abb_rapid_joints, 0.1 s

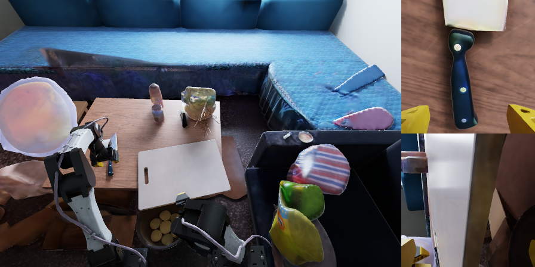R joints 68 117 12 70 49 112, 220 -13 -6, 90 22 -38, -34 -18 -92, 86. L joints 19 130 105 -67 1 5, 407 376 29, -2 -2 -100, 25 -97 1, 59. Camera -47 -65 830, 63 -3 -78, -2 -100 2
T_ROB_R: MoveAbsJ [68.4,116.8,11.6,70.1,49.0,112.1], vmax, fine, tool0;
T_ROB_R: g_MoveTo 85.6;
T_ROB_L: MoveAbsJ [19.5,130.1,105.4,-66.8,0.7,5.0], vmax, fine, tool0;
T_ROB_L: g_MoveTo 59.3;

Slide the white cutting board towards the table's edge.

T_ROB_R: MoveAbsJ [68.1,116.2,11.4,69.6,50.7,111.6], vmax, fine, tool0;
T_ROB_R: g_MoveTo 85.2;
T_ROB_L: g_MoveTo 59.0;
